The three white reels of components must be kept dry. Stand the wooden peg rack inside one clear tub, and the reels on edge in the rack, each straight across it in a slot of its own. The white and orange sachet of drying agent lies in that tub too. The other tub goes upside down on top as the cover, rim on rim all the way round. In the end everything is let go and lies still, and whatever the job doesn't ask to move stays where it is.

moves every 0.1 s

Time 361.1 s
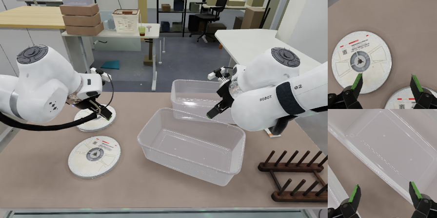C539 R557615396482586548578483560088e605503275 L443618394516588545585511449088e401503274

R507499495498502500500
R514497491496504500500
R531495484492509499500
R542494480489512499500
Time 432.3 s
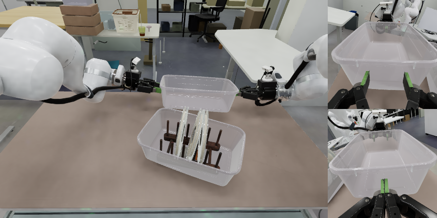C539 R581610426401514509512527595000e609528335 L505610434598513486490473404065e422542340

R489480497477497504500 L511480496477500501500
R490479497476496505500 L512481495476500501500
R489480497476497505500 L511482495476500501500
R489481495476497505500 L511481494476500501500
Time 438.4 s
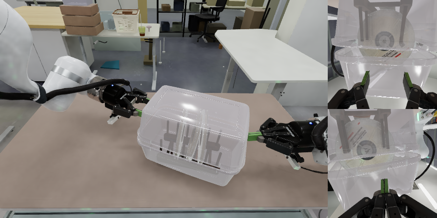C539 R565596344401515503497497400000e614506254 L495597375591514461539501592065e411512311

R494498501 L511498496
R494498501 L511498496
R494498501 L511498496
R494498501 L511498496
R494498501 L511498496
R494498501 L511498496
R494502501 L511501496
R494506502 L512505497
R494508502 L512507497
R494507502501500500500 L511507497
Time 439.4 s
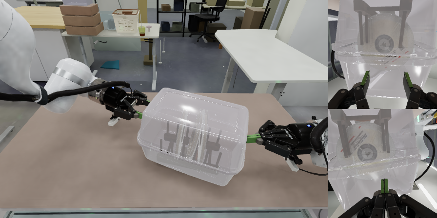C539 R565598344401515503496498400000e615506257 L495599375591514461539501592065e412513312

R494502502 L511502497
R494500501 L511499496
R494500501 L511499496
R494500501 L511499496
R494500501 L511499496
R494500501 L511500496
R493500501 L511500496
R493500501 L511500496
R497500500 L506500499
R501500500 L500500501500500500500
R505500498 L495500503
R510500496 L491501504
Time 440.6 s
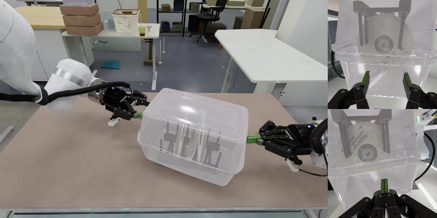C539 R566598344401514504496498400000e615506257 L494600376591514462539501592065e411513313

R518499493500500499540 L483499508500500500523
R523497491500500500540 L478497511500500500523
R528492490500500500540 L473493515500500500520
R531489490500500499540 L470489517500501500510
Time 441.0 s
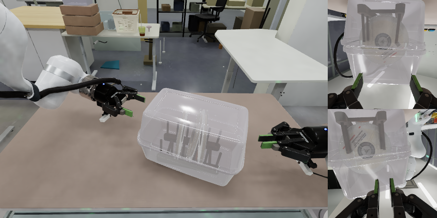C539 R576597340401514504496498400025e614506255 L484598381591514462538501592087e409514314

R529484494500500499540 L473484518
R524480496499499499540 L477482518
R517483498499499499540 L485483514
R514485500500499499540 L488486512
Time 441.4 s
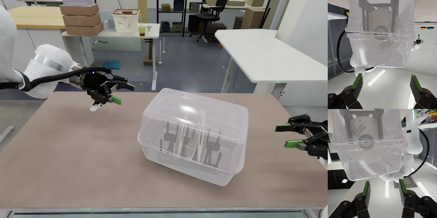C539 R584589339401514504496498400059e613507251 L475590387591514462539501592087e407514315

R507492499500500499533 L494493506
R503498499499500499524 L498499502
R500501499500500499516e495499501
R501502499500500499507
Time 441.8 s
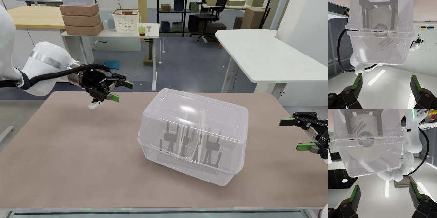C539 R585588339401514504496498400088e613507250 L474589388591514461539501592087e406514316

hold
hold
hold
hold
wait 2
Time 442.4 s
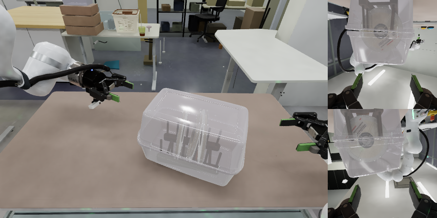C539 R586588339401514504496498400088e612507250 L474589388591514461539501592087e406514316

hold
hold
hold
hold
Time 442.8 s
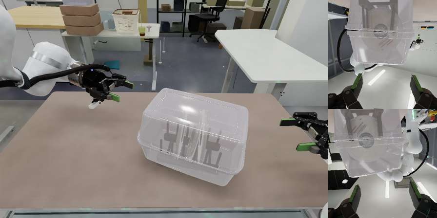C539 R586588339401515504496498400088e612507251 L474589388591514461539501592087e406514316

hold
hold
hold
hold
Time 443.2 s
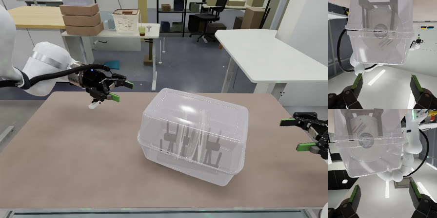C539 R586588339401515504496498400088e612507251 L474589388591514461539501592087e406514316

hold
hold
hold
hold
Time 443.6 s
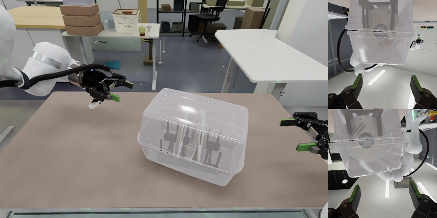C539 R586588339401515504496498400088e612507251 L474589388591514461539501592087e406514316

done
